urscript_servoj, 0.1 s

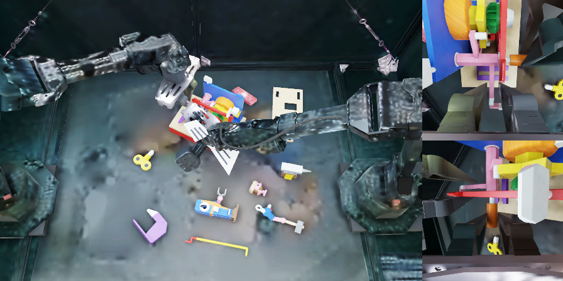R joints -9 16 17 -59 32 -18, 172 14 107, 54 47 -70, -35 -62 -70, 15. L joints 30 28 -14 -3 72 -121, 238 35 111, -2 -9 -100, -88 47 -2, 15. Camera -313 -21 961, 45 -1 -89, -1 -100 1
servoj([-0.1636, 0.2863, 0.3012, -1.0294, 0.5651, -0.3151]) # right
rq_move(187) # right
servoj([0.5307, 0.4834, -0.2359, -0.0604, 1.2570, -2.1161]) # left
rq_move(183) # left

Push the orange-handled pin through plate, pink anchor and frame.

servoj([-0.1675, 0.2811, 0.3289, -1.1184, 0.5477, -0.2253]) # right
rq_move(255) # right
rq_move(184) # left
